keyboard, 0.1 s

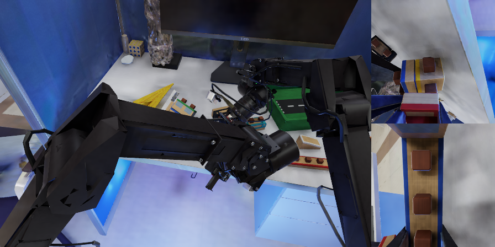R 89 485 437, -73 58 -36, 27 73 63, 31. L 99 469 371, -13 67 73, -56 56 -61, 31. Camera 536, 2 71 71, 100 -3 0

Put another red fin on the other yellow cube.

R> x31 L> x31
